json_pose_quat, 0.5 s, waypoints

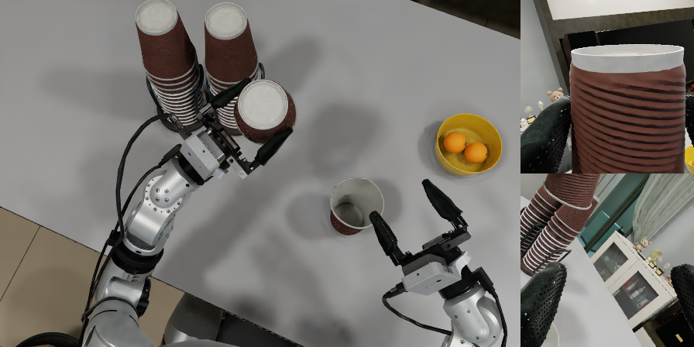R 323 -112 279, 57 81 13, 56 -50 66, 74. L 355 98 338, 76 -50 40, -42 -86 -27, 71. Camera 67 -16 961, 31 13 -94, 38 -92 0
{"right": {"position": [0.323, -0.112, 0.279], "rotation": [0.084, -0.437, -0.492, -0.748], "gripper": 0.074}, "left": {"position": [0.355, 0.098, 0.338], "rotation": [0.117, 0.493, -0.233, 0.830], "gripper": 0.071}}

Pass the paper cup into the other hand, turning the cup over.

{"right": {"position": [0.287, -0.029, 0.279], "rotation": [0.249, -0.376, -0.564, -0.692]}, "left": {"position": [0.307, 0.019, 0.269], "rotation": [0.265, 0.313, -0.443, 0.797], "gripper": 0.068}}
